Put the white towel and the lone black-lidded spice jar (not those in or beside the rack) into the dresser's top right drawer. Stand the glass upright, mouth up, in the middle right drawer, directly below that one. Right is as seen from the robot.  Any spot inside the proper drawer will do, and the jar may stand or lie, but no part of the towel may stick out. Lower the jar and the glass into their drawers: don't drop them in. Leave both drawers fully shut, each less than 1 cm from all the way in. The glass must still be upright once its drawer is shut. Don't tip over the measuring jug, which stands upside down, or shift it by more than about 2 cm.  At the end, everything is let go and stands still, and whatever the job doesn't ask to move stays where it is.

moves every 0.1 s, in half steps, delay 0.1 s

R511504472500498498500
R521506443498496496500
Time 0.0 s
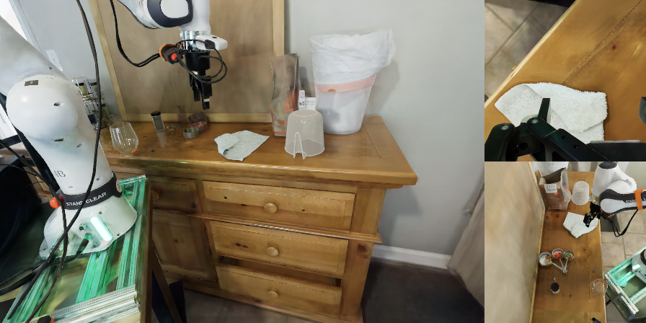C528 R461549444489599506456489589087e384439366

R530510416497496494500
R526506422497496494500
R526504416499494492500
R525502412499492490500
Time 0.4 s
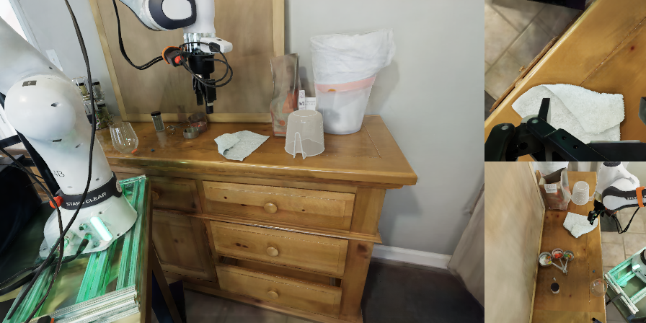C528 R465551434489599505455490589087e383440365

R528504402499492490500
R522502419499494490500
R524504416499494490500
R525504412498492488500
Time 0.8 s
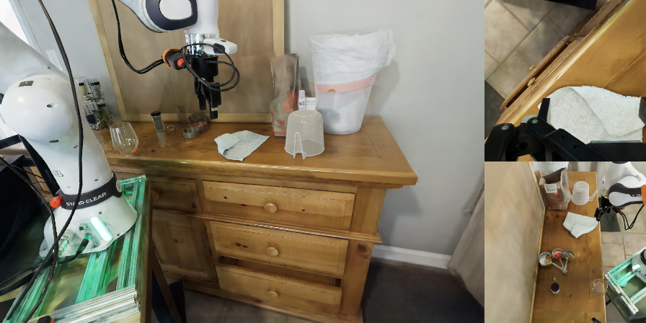C528 R469552423491599504453492588087e381440364

R528506404497492488500
R522504421499492490500
R522510421499492490500
R524514418499490490500
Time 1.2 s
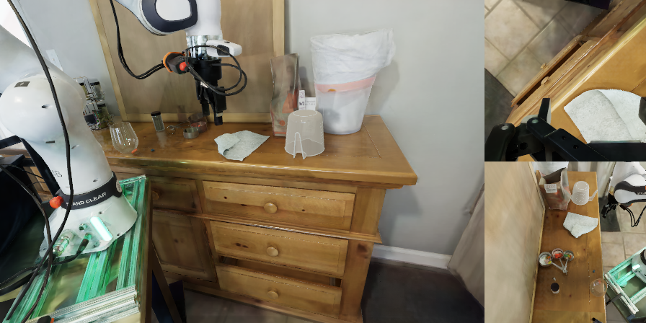C528 R474554411493600503451494587087e379441363

R527520412497488490500
R527530408497486490495
R527538410499484490495
R524540422499484492500
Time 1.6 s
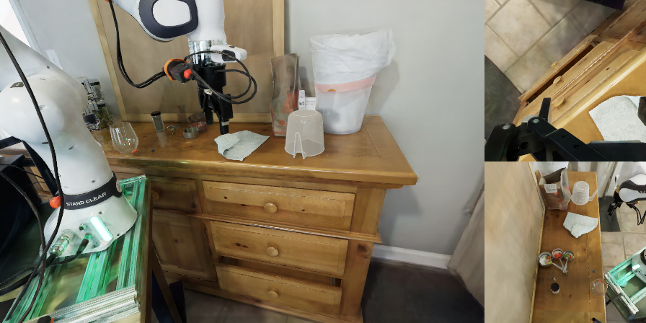C528 R477557401496600501447497585084e379441363

R525552428497482494500
R526564434497480494500
R525566442498480496500
R524576449498478498500
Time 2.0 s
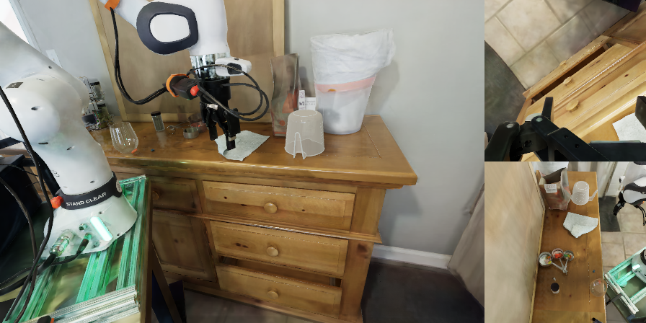C528 R481565390499600501440499580082e383440363

R522584453498476498500
R523586457498474498500
R519594461496474499500
R520598465496472499500
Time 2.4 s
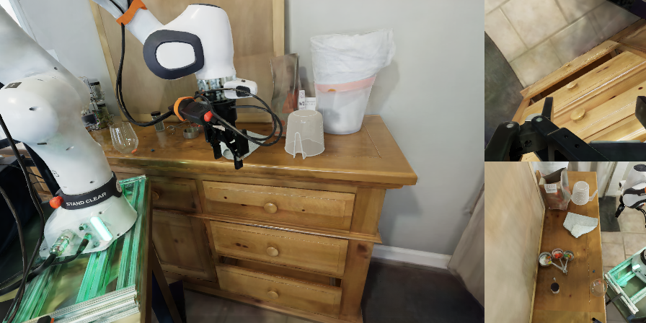C528 R484577384500600501432499573082e395439366

R518600467498472500500
R515578474498478500500
R515580476498478500495
R520582479498476500495
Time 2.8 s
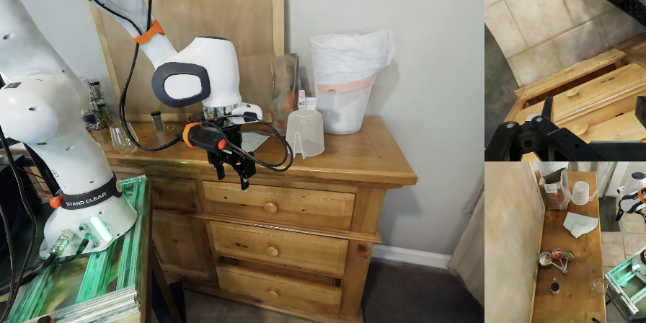C528 R485590380499600500424500565081e410439369

R524590479498474500500
R522574483498480500500
R522580485500480500500
R524586485500478500500
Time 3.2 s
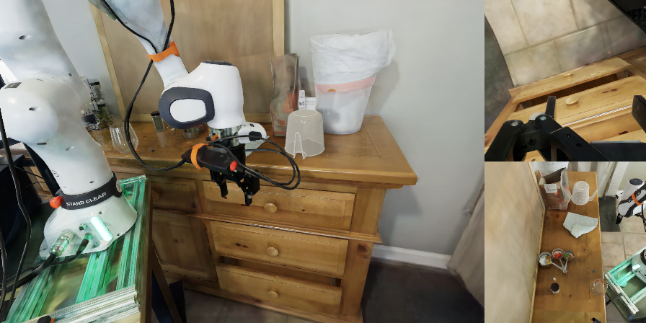C528 R487601378499600499417500556077e425442373

R524594485500476500500
R521578487500480500500
R523584489502480498500
R525588491504480498500
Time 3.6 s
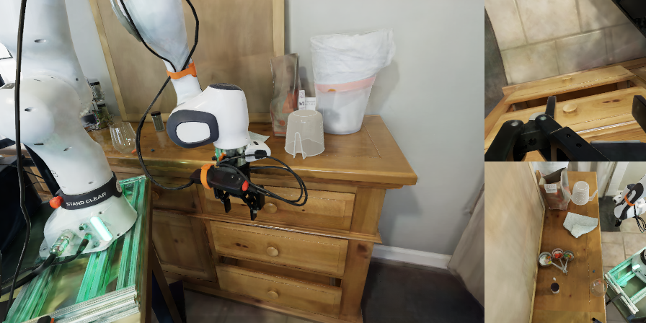C528 R488613376499600499412500547077e439449376

R527596493506480497500
R522576495506486497500
R524580501508486497500
R527584509511486495500
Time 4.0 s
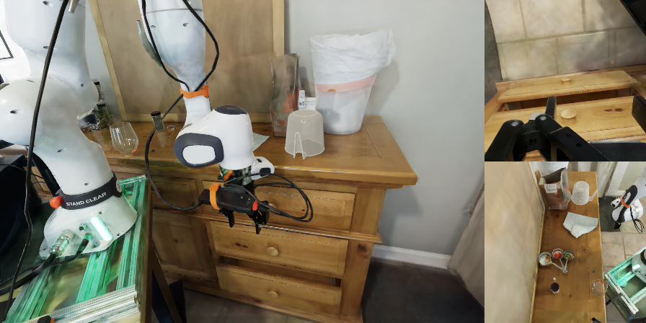C528 R490624375500600501408499540077e452458373

R530592512513484492500
R523572509511488495500
R524576515513490494500
R529578525517490492500
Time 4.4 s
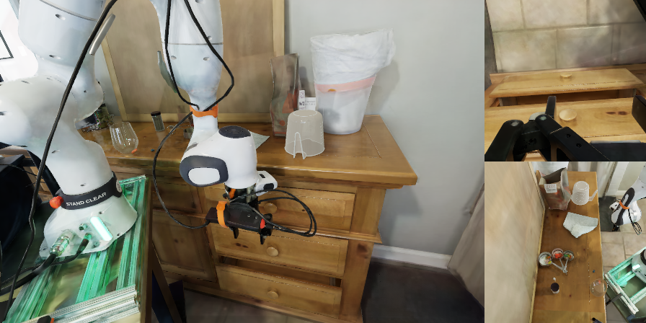C528 R492636376501600506406499535077e463469367

R534586532521488489500
R527568523517492492500
R528572527521494491495
R531574534525494489495
